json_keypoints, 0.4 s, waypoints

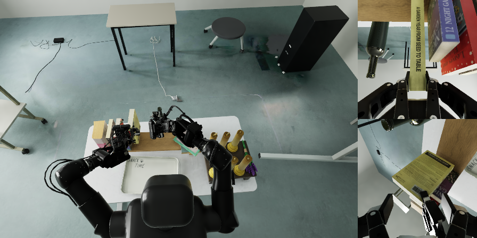R 505 76 406, 50 52 -69, -79 -6 -61, 76. L 525 215 332, 81 0 -59, 0 100 -1, 31. Camera -82 -48 1383, 53 -2 -85, -4 -100 0
{"right": {"points": [444.8, 12.9, 488.4, 542.4, 78.6, 434.9, 467.0, 72.9, 376.1]}, "left": {"points": [427.9, 215.1, 403.1, 524.4, 240.2, 331.7, 524.7, 189.1, 332.3]}}

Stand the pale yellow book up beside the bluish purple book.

{"right": {"points": [444.6, 13.2, 488.4, 542.2, 78.9, 435.0, 466.8, 73.2, 376.1]}, "left": {"points": [429.5, 211.3, 407.5, 528.1, 221.1, 339.1, 528.0, 201.1, 339.0]}}
